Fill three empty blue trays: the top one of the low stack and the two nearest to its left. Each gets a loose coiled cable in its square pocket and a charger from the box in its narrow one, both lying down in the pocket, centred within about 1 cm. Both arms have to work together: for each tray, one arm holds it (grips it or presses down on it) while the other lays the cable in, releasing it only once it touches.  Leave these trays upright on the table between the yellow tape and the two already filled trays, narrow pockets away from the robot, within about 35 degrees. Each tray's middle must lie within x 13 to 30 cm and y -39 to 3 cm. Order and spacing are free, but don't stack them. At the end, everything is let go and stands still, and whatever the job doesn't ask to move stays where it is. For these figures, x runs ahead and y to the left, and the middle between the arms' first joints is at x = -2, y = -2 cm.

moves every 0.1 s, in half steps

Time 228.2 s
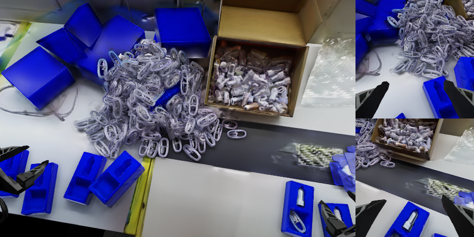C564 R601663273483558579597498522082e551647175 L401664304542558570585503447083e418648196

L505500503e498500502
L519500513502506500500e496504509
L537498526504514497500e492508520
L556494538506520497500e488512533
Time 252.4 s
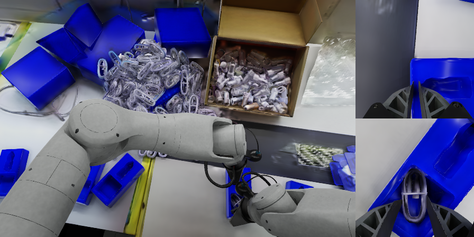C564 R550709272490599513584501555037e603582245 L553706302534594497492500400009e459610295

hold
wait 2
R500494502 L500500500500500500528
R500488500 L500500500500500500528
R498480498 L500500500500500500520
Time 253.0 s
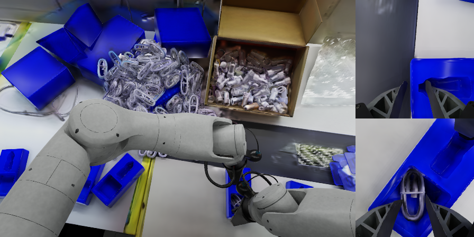C564 R550707273491599514583500555037e604581244 L553706302534594497492500400033e459609295

R498476498
R498466500 L500480500e503472507
R498458498 L500460500e500458512
R504446511500500502491 L461442507
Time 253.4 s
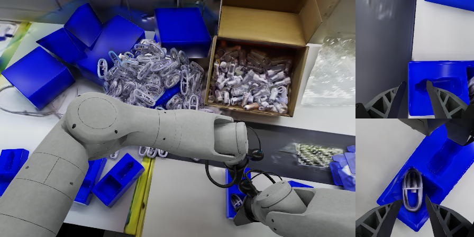C564 R550700272491599513583501555035e605577239 L552701301534594496492499400035e457604297

R512438522500500502491 L417436503
R509432557502500502495 L398432507
R497432582 L401430506e403428514
R499430602 L401430506e407418505
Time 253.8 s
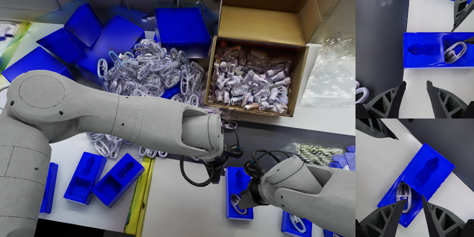C564 R551687283489599512583503555028e604570236 L533688299534594495492498400035e438593300

R498430600 L400430509
R498430598 L399430507
R496432598 L399432503
R497458562e473464528 L440458507e446448482
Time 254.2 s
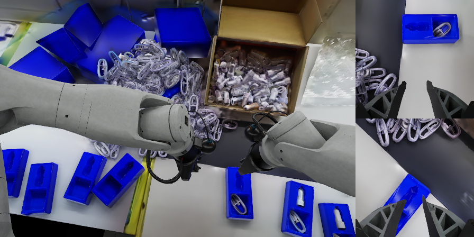C564 R550674301489599513583502555028e599563242 L515675299534594496492499400035e420581298

R500484522e484478513 L481484510e488470492
L497498507
hold
hold
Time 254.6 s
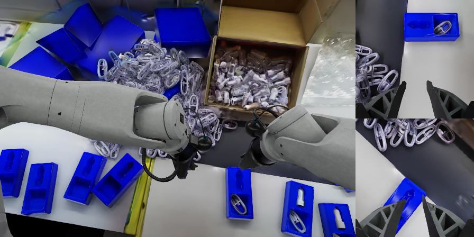C564 R551673303490599514583501555028e598560243 L513674300534594497492499400035e419578297

hold
L496502511e496498499
L482508534504496497500e485496495
L461516564507492493500e467494486
L433522590509492492500e449494479
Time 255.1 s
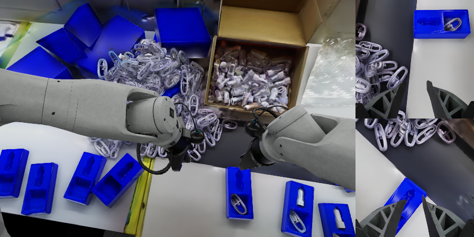C564 R551673302490599513583501555028e598560243 L509676308538592501494503400035e414577295

L403528602511492492500e438494471
L376534600511494494500e430494464
L348540588510500498500e427496457
L325544565506504501500e426498451
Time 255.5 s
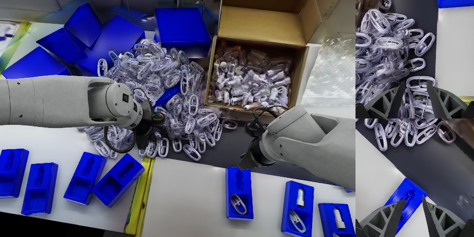C564 R551673302490599513583501555028e598560244 L483683326543590507493511401035e401577288

L307548534501508506500e427500447
L303552500498512509500e432504443
L310550473494514509500e441506444
L326548449490512512500e450508448
